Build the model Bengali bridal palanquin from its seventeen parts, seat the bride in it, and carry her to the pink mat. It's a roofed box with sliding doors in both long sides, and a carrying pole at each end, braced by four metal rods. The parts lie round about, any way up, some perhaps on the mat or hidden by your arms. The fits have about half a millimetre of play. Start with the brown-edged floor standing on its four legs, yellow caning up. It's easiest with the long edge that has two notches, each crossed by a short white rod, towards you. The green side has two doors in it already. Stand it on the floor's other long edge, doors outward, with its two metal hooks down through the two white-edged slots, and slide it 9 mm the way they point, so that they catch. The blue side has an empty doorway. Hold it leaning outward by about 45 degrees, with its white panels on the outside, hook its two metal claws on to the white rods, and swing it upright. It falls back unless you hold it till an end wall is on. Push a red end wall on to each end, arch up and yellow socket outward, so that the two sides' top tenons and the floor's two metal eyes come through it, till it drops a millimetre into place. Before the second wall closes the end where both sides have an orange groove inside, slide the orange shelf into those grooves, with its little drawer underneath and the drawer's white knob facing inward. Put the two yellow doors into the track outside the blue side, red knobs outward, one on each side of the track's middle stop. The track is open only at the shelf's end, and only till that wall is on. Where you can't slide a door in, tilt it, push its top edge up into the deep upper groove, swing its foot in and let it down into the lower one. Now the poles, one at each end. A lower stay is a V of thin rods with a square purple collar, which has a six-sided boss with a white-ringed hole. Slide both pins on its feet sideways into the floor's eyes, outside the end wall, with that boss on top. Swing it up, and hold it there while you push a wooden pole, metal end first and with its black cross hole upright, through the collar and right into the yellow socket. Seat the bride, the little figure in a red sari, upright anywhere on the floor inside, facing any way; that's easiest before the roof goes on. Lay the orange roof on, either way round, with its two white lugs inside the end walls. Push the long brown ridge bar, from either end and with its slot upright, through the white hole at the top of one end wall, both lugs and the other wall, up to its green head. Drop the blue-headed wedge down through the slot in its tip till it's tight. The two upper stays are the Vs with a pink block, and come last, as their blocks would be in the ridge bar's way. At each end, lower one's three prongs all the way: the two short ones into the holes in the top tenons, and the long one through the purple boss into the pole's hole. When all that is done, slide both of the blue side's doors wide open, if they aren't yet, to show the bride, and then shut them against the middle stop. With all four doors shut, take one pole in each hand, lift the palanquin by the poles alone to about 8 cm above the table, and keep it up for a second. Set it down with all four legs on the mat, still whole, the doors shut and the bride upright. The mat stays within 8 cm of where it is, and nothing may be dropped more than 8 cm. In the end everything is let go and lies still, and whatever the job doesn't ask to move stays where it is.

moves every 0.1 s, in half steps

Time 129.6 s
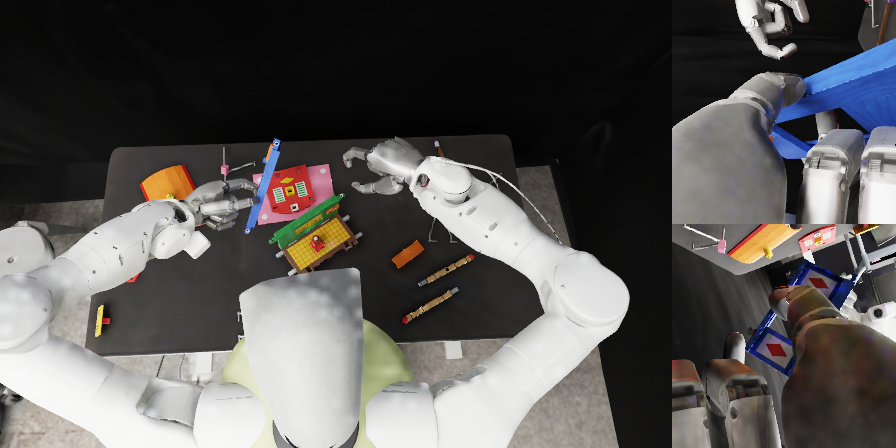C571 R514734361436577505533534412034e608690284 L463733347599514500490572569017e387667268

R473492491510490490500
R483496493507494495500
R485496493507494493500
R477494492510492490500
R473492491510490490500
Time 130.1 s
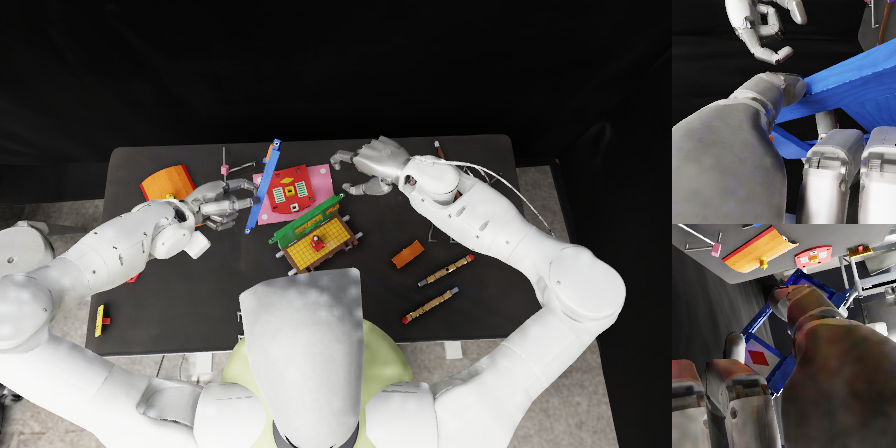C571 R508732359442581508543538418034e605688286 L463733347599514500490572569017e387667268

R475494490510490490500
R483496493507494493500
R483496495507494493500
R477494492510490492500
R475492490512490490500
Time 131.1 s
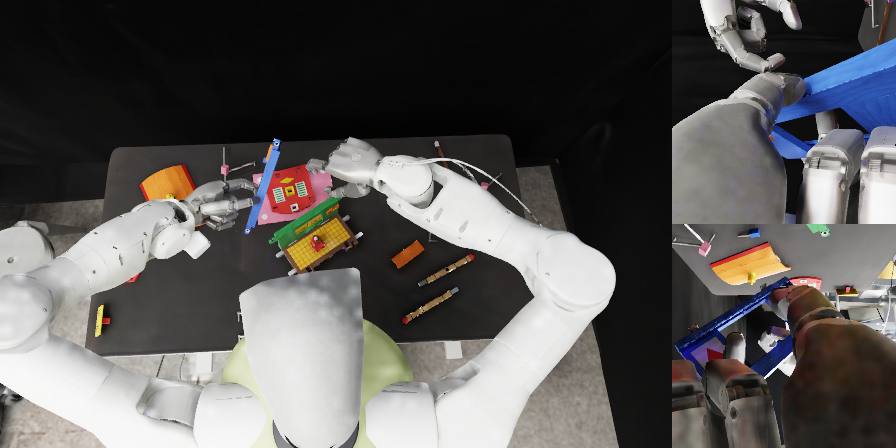C571 R497729355454587515560543433034e599682291 L463733347599514500490572569017e387667268

R475494492512492488500
R475492490512490488500
R473492489512490490500
R473494489512490490500
R475494492512492488500
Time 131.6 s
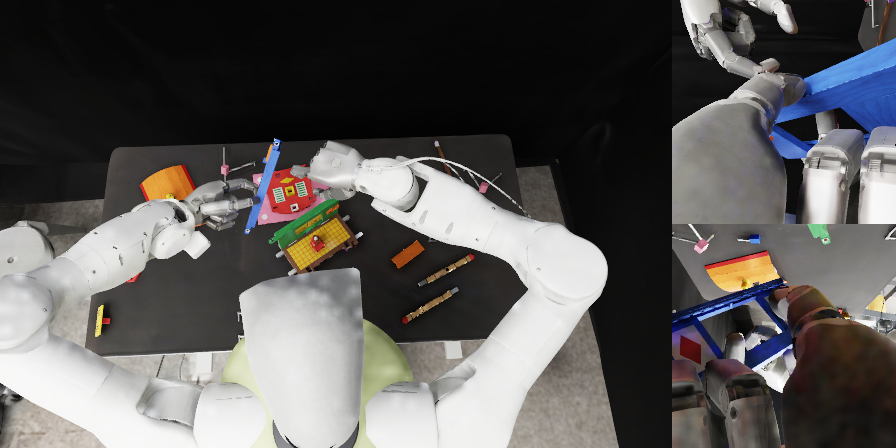C571 R491727353462590521570543444034e595679294 L463733347599514500490572569017e387667268

R475492492512492488500
R473492489512490490500
R473494489512490490500
R475494492512492490500
R475494492512492488500
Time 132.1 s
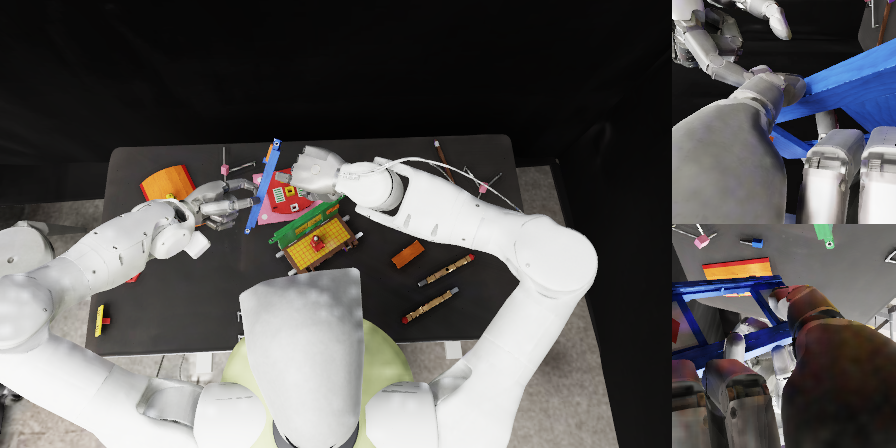C571 R484725351469590529579542455034e589674296 L463733347599514500490572569017e387667268

R475494492512490488500
R475492492512490490500
R475494490510492490500
R485496493505496493500
R487496496505496495500
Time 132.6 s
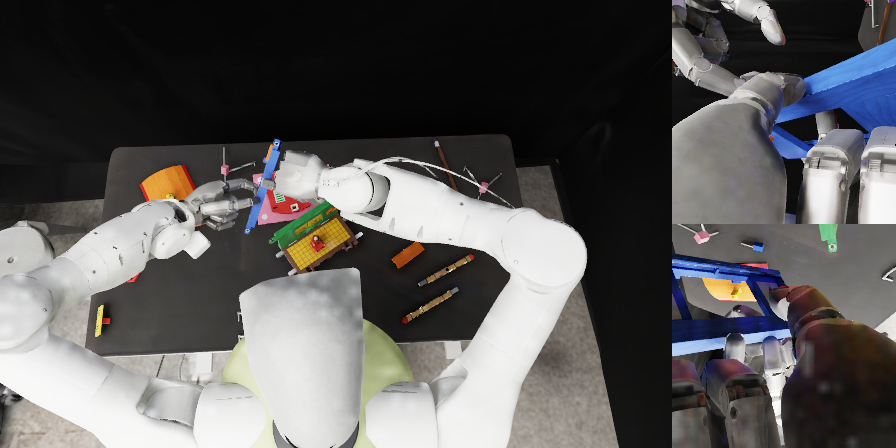C571 R478724348474590535585538464034e584670298 L463733347599514500490572569017e387667268

R485496495509494494500
R483496493510492492500
R485496493508494491500
R485496495507496493500
R487496496505496495500
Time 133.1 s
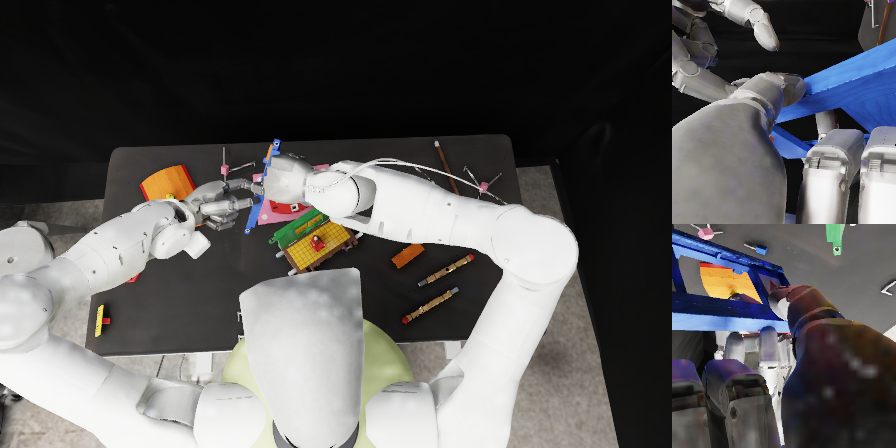C571 R474722347478589540589535471034e580668299 L463733347599514500490572569017e387667268

R491498496505496497500
R491498496505496497500
R491496496505496497500
R492496497505496495500
R492498497503498494500
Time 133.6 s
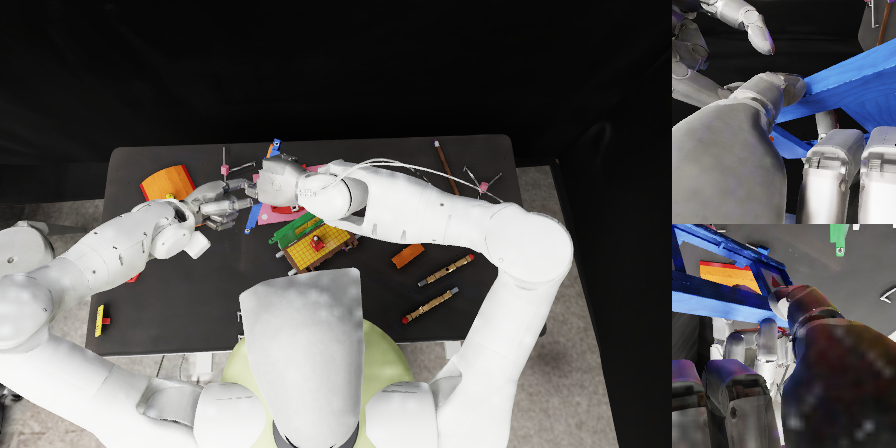C571 R472722346480588543591533475034e577666299 L463733347599514500490572569017e387667268

R492500497503498496500
R492498497
R494498499502498498500
R494498499505498497500
R494498497505496497500
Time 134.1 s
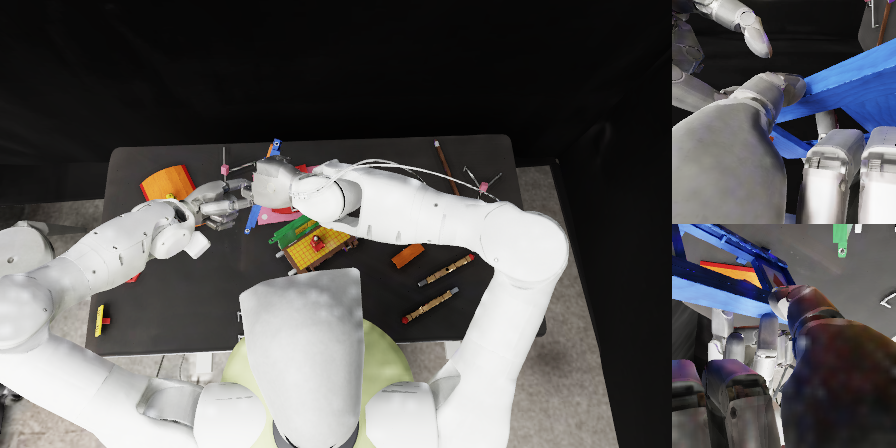C571 R470721346481587545592531478034e575665299 L463733347599514500490572569017e387667268

R492498497
R492498497503498496500
R492498497
R494498499503498496500
R494498499503496496500
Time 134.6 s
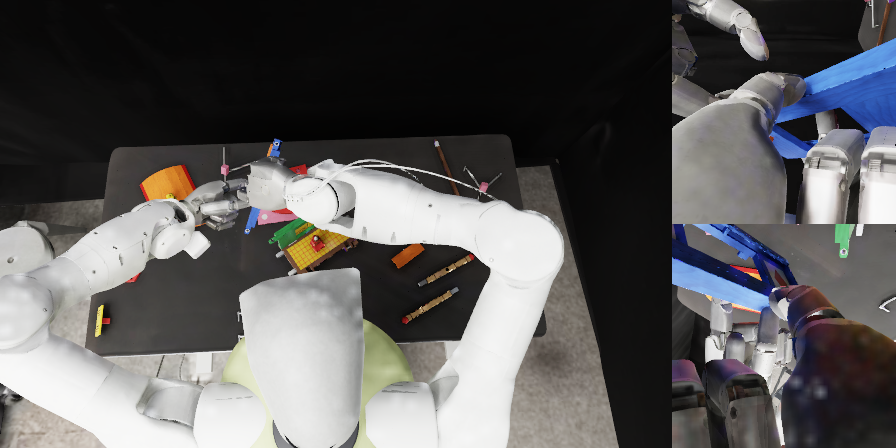C571 R468721345483587547594529481034e573664300 L463733347599514500490572569017e387667268

R496498497
R498500500
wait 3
R501502506502500500500
R501502514502502498500
R501502518
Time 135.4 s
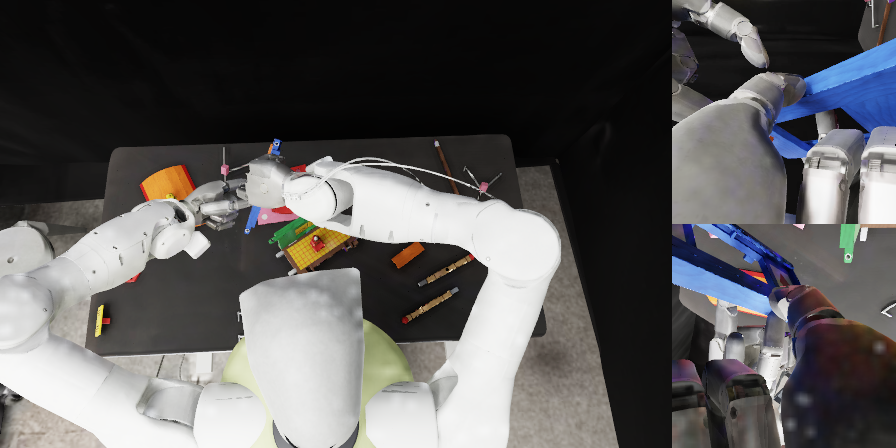C571 R468721347484586548594528481034e572663300 L463733347599514500490572569017e387667268

R501504516
R501502508
R501502506500502498500
R500504510
R500504512
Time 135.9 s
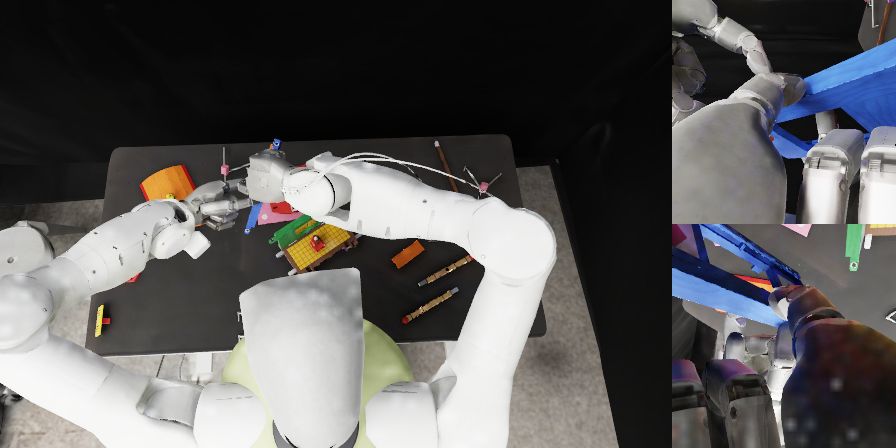C571 R468722350485586548594527480034e571664300 L463733347599514500490572569017e387667268

R500504510
R501504508
R501504506500502500500
R499502506
R499502504
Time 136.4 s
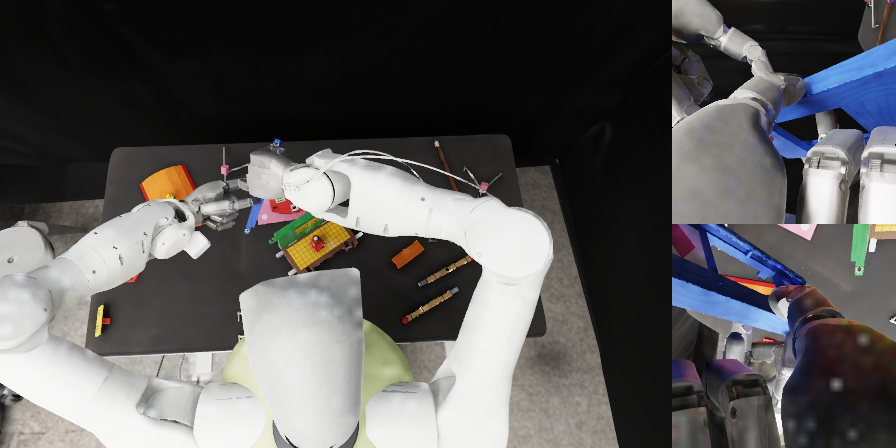C571 R468722352485586549594528479034e570664301 L463733347599514500490572569017e387667268

R500504502
R499506504
R499506504
R499506504
R499506504
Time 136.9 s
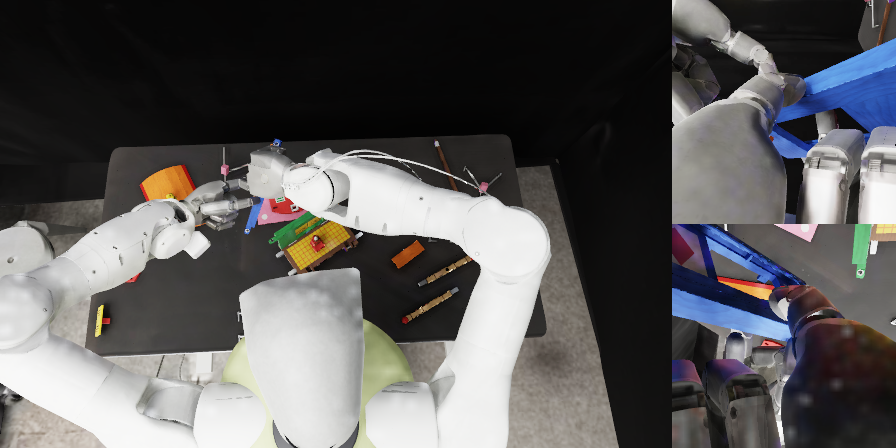C571 R468724353486586548594527479034e569665301 L463733347599514500490572569017e387667268

R499506504
R499506504
R499506504
R499504504
R498502502500500498465
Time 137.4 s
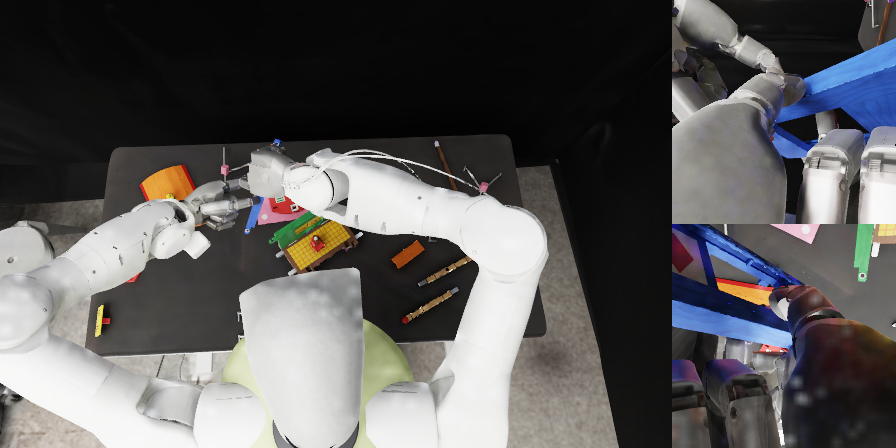C571 R468725354486586548594527479034e569666302 L463733347599514500490572569017e387667268

R498502502500500498465
R500500500500500500488
R500500500500500500487
R500500500500500500487
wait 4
L500500500500500500522
L500500500500500500522
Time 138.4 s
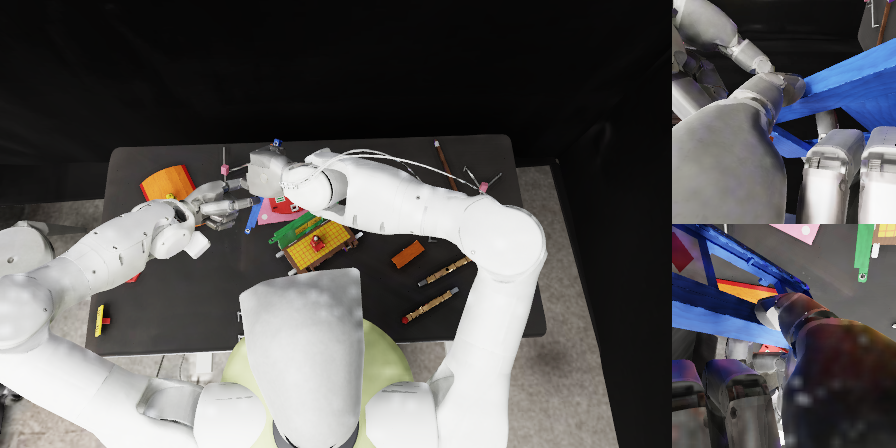C571 R468725354486586549594527479016e568666302 L463733347599514500490572569024e387667268

L500500500500500500516
hold
hold
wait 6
L488498500
L476496500
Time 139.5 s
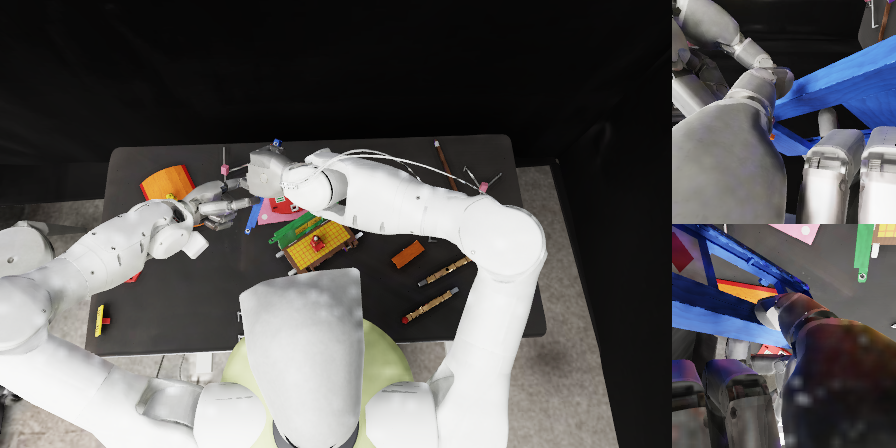C571 R468725354486586549594527479016e568666302 L462733347599514500490572569033e386668267

L471496501
L471496501
L471496501
R511494498 L479502502502500502500
R521486498502502500490 L489506504501502504500
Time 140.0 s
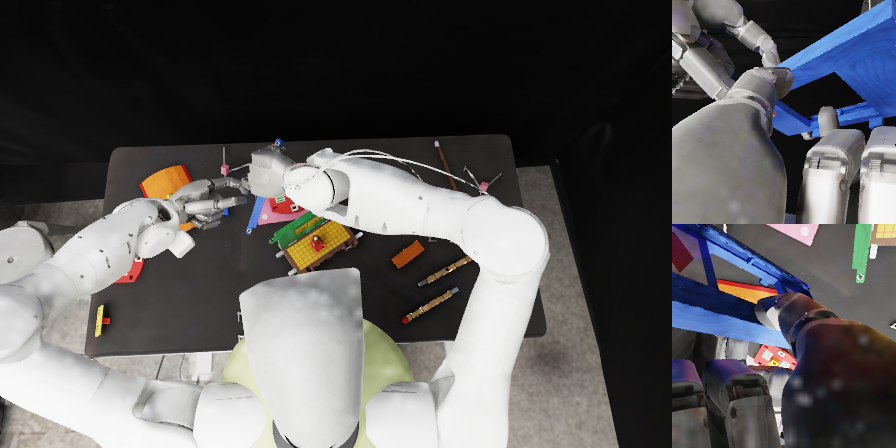C571 R469724353486586549594527479016e570665301 L455732347599515500489571569033e384668264

R525484498 L491506506501502504500
R525486498502502500490 L491508505503502505500
R523486496 L491508505503502507500
R523484496504502501490 L491508505
R525484496 L491506505501500504500
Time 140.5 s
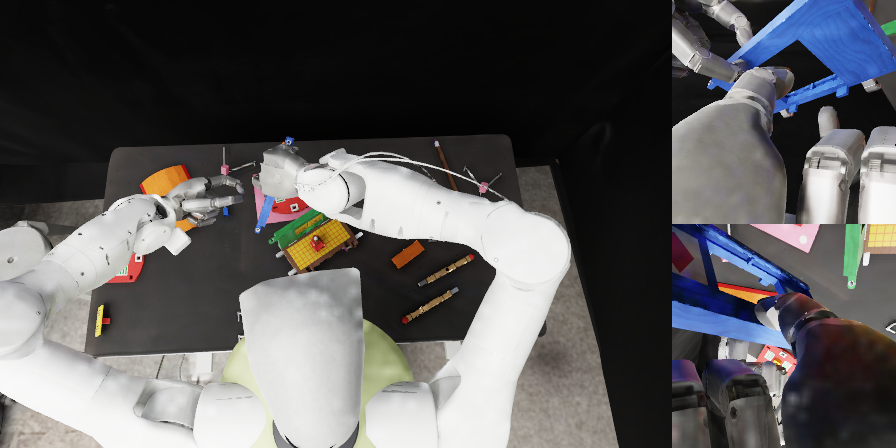C571 R475720352486585551594528479016e576663298 L453734349598519499487570570033e385668265

R520486500502502500490 L491506505501500504500
R521488498502502500490 L497510506503502507500
R523486496504502499490 L503514507503504509500
R525484498 L506516509505502509500
R525484498502502500490 L506516509505502509500
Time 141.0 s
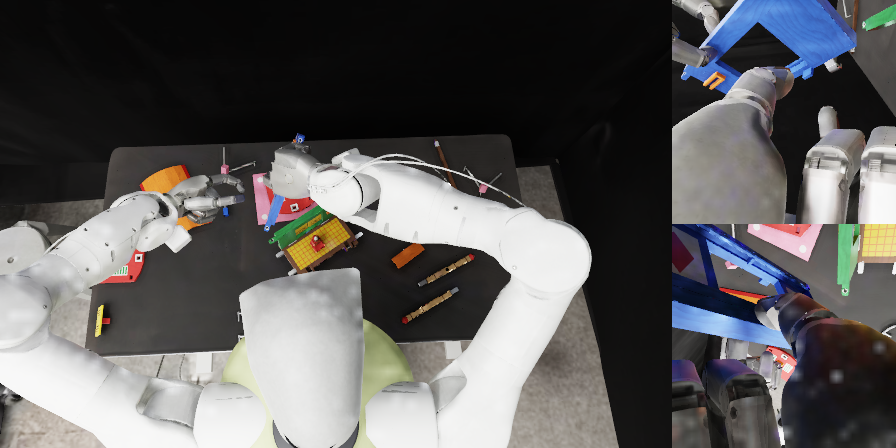C571 R481716352487584553593529478016e581661295 L453737350597526498484567573033e387667268

R525484498504502501490 L505516509502502511500
R525484498 L505516509502502511500
R523486496502502500490 L505516507505504509500
R519488497 L505512507503502507500
R521486498502502500490 L505512507503502509500
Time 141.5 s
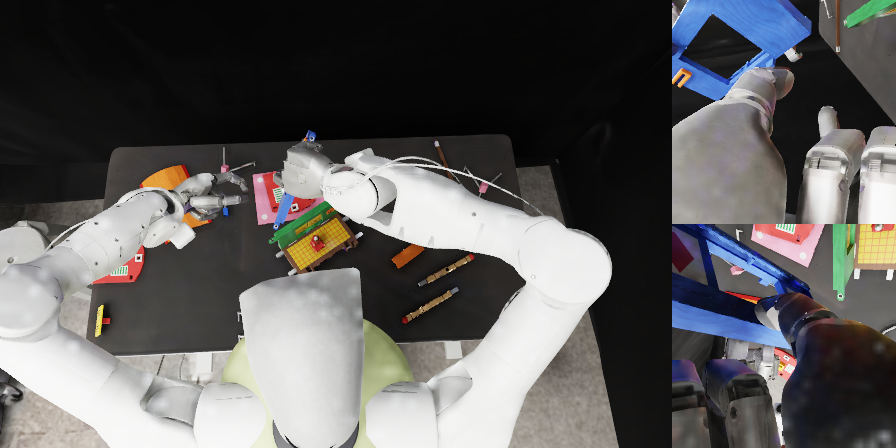C571 R487712351487582555593530477016e587660291 L454741352594534496480563575033e390667272

R523484496504502501490 L505514509503502509500
R523484498 L505516509503502509500
R523484498502502498490 L505516509505502509500
R525484496502502498490 L506516509504504511500
R525484496504502501490 L506516509502504511500
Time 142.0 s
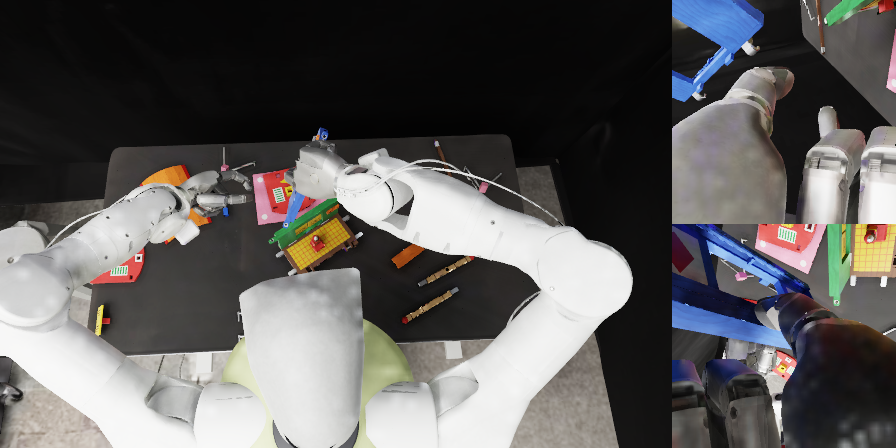C571 R493708350488581557592530477016e592659287 L455745355591542495477559577033e393666276

R523484498 L505516509503502509500
R518486499 L503514507503502507500
R514482499502502500490 L506516509505502509500
R513478498 L508520512506504513500
R513474498 L508524512505504515500
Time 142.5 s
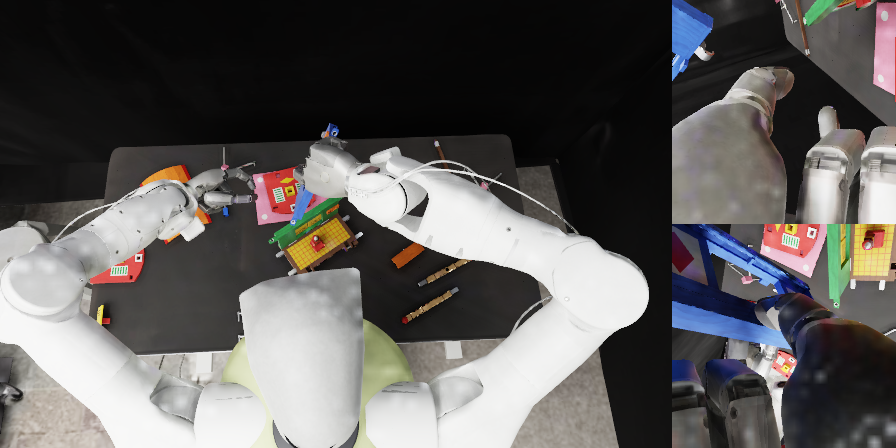C571 R497704349488580559592531476016e595659284 L457749357587550495474554580033e396666279

R513474498 L508524512505504515500
R511474498502500500490 L508524512504504513500
R506484499 L505514507503502509500
R492500501 L505512507503502507500
R479508502498500498490 L505514509503502509500
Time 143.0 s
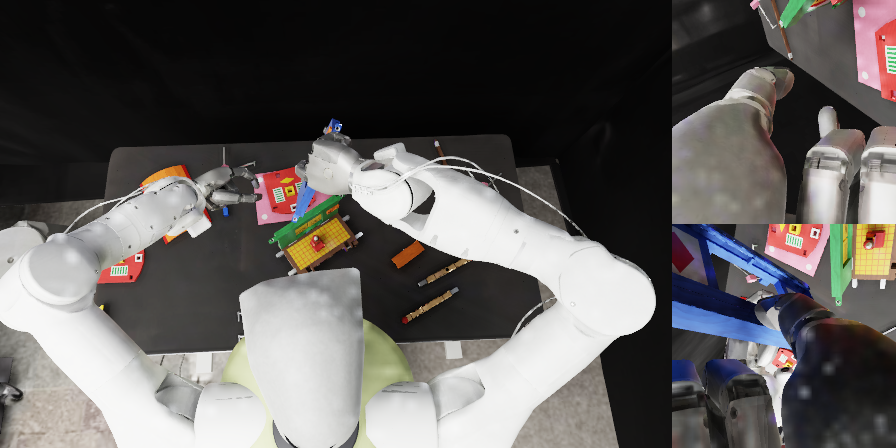C571 R497700349488580559592532476016e596658282 L459755360581559494471548582033e401666284

R473510503496498497490 L505516507503502509500
R473510505 L505516509505502509500
R473510503496498499490 L505516509505504509500
R473510503 L506516509503504509500
R473510503496498499490 L506516509502502511500
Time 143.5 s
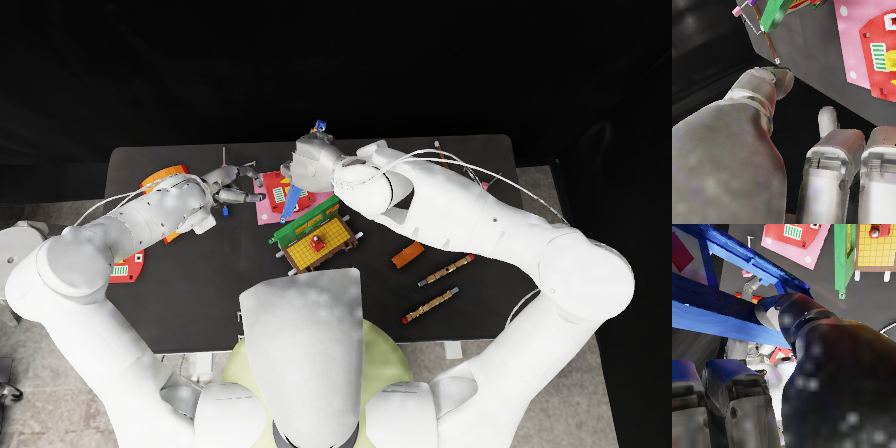C571 R491702350488581557592530476016e590657287 L460759362575566494469543585033e404667287

R477508502 L505512507503502509500
R477510502498498500490 L505512507503502507500
R475510504498498500490 L505516507505502509500
R473512501496498499490 L505516507504502511500
R473512501 L505516509503502509500
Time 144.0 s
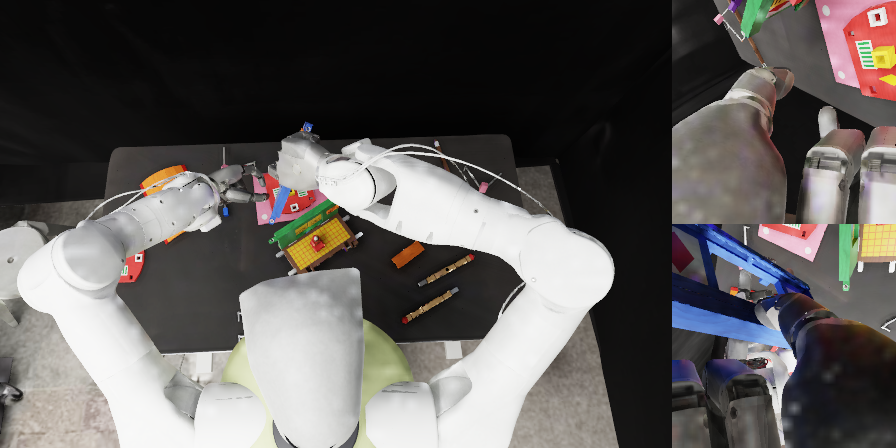C571 R484705351488583555593529477016e584657291 L461763364570572495467538586033e408667290

R475512504498498500490 L505516509503504509500
R475512504496496499490 L505516509504504511500
R473512503 L506516509504502511500
R477510502 L505514507503502507500
R477510502498498500490 L505512507503502507500e505508507
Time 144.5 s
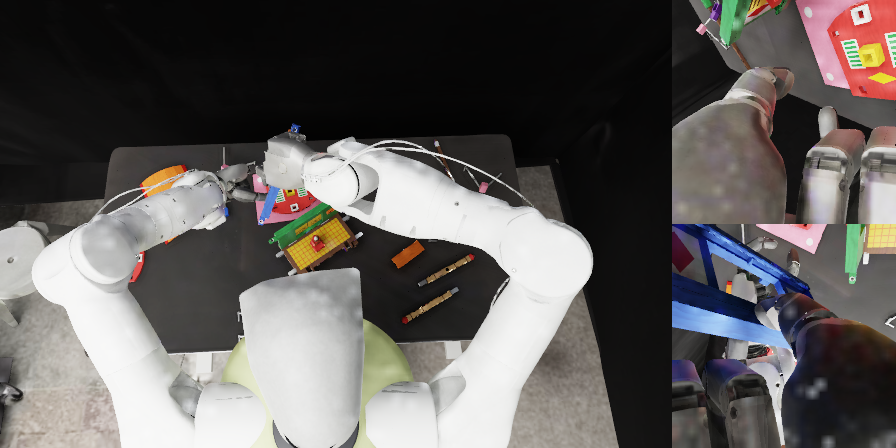C571 R478708352487584553593528478016e578658294 L462767366563577495467533588033e412669292

R475512502496498499490 L505514507503502509500
R475512502 L505516509503502509500
R475512504496498499490 L505516509505502509500
R473512503 L505516507504504511500
R473512501496498499490 L505516507502504511500
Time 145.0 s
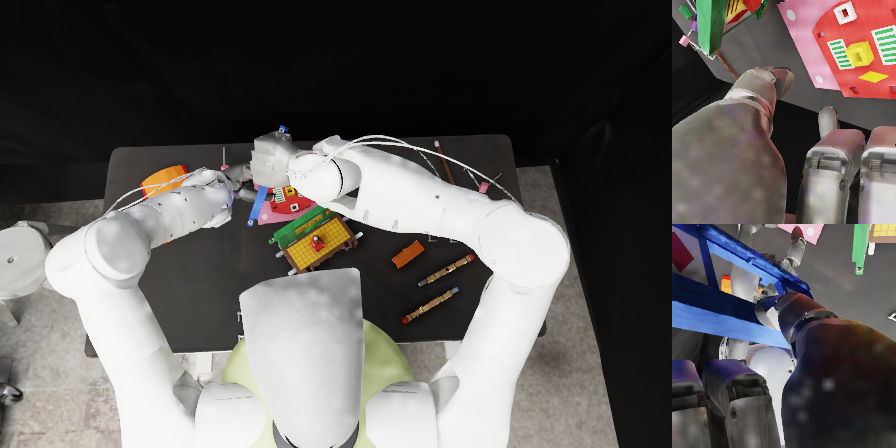C571 R471711353487586550594527478016e572659297 L464771368556582496466527590033e416670295

R473512501 L506516509503502509500
R477510502498498500490 L505514507503502507500
R490504500 L506516509504502511500
L506522513506504513500
L508524512506504513500
